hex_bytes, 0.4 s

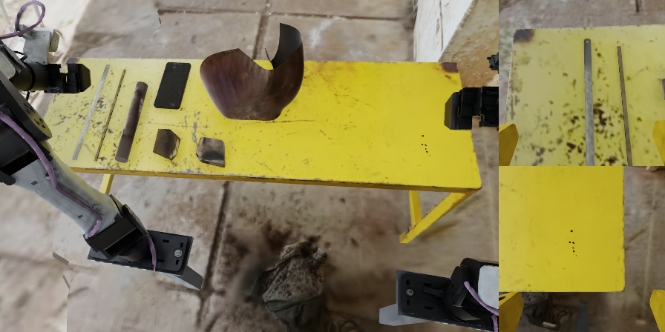R 356 536 341, 3 90 44, 100 1 -9, 90. L -488 602 548, 6 76 64, 100 1 -10, 94. Camera 728, -8 89 44, 100 9 0

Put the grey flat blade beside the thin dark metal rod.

done
